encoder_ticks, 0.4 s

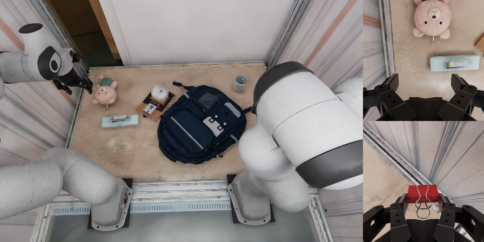R joints -80 -29 4 -172 -129 198 59, 179 -530 159, 30 -35 -89, -73 -68 2, 49. L joints -28 -25 45 -146 21 126 -44, 400 433 235, 0 0 -100, 0 -100 0, 85. Camera -163 -24 951, 48 1 -88, -3 -100 -2
1143,1722,2092,85,580,4297,2724,49,1728,1762,2557,387,2292,3478,1549,85

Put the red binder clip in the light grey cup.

1282,1737,2183,117,736,4180,2809,9,1728,1762,2557,387,2292,3478,1549,85
